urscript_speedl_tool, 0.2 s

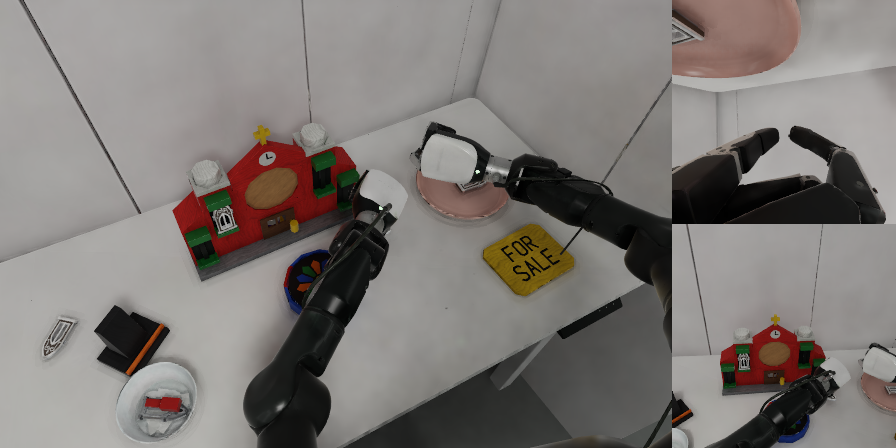R 186 681 702, -10 43 90, -100 -4 -8, 9, tips -6 135 174, -5 165 174, -9 118 108, -35 125 113, -59 129 105. L 71 739 550, -19 95 23, 56 -9 83, 30, tips 8 124 181, 8 176 179, 12 122 112, 39 125 116, 64 129 106. Camera 789, 0 80 60, 100 0 0

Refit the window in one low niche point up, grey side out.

speedl(in_tool([0.000, 0.000, 0.000, -0.01, 0.00, 0.01]), a=5) # right
rq_move(230) # right
set_thumb([0.000, 0.000, 0.000]) # right
set_index([0.000, 0.000, 0.000]) # right
set_middle([0.000, 0.000, 0.000]) # right
set_ring([0.000, 0.000, 0.000]) # right
set_little([0.000, 0.000, 0.000]) # right
speedl(in_tool([0.010, -0.049, -0.044, -0.34, -0.55, -0.20]), a=5) # left
rq_move(221) # left
set_thumb([0.000, 0.000, 0.000]) # left
set_index([0.000, 0.000, 0.000]) # left
set_middle([0.000, 0.000, 0.000]) # left
set_ring([0.000, 0.000, 0.000]) # left
set_little([0.000, 0.000, 0.000]) # left
